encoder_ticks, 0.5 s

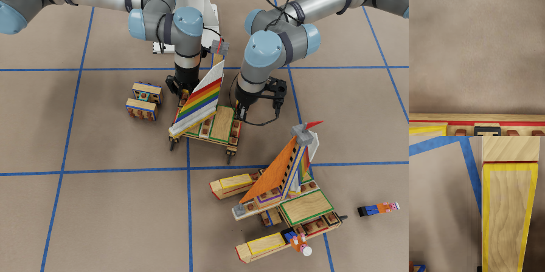R joints 17 -46 89 -91 92 273, 355 -11 21, 17 -5 -98, 27 96 0, 32. L joints -33 -123 -96 -93 -113 -140, 438 166 62, 0 0 -100, 96 -27 0, 14. Camera 851 -9 816, -41 6 -91, 5 100 5
2241,1529,3058,1016,3090,5154,32,1670,647,959,993,767,450,14

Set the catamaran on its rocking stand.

2251,1536,3135,931,3097,5147,0,1647,640,886,1080,752,469,0
